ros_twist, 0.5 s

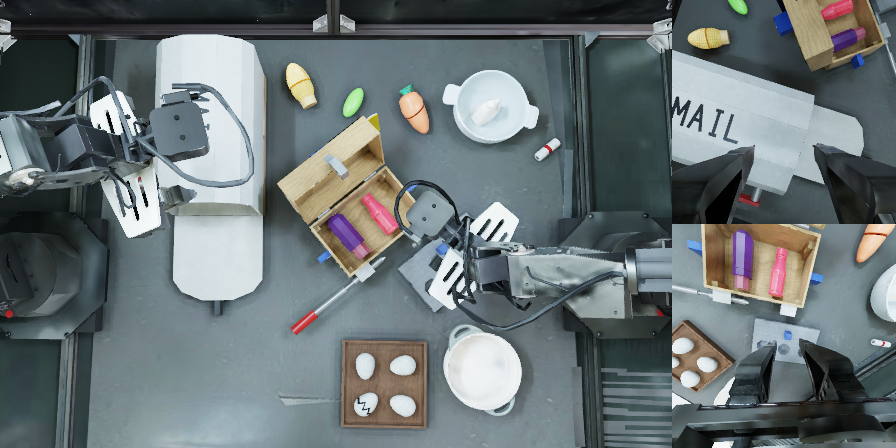R 38 -173 99, 19 17 -97, 78 -62 5, 31. L 123 187 243, 11 -35 -93, -95 -31 1, 45. Camera -8 0 851, 11 -1 -99, 0 -100 1

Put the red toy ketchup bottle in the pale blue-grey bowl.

right_twist: {linear: {x: 0.007, y: 0.037, z: 0.036}, angular: {x: -0.26, y: 0.15, z: 0.47}}
right_gripper: {position: 0.036}
left_twist: {linear: {x: 0.000, y: 0.000, z: 0.000}, angular: {x: 0.00, y: 0.00, z: 0.00}}
left_gripper: {position: 0.046}
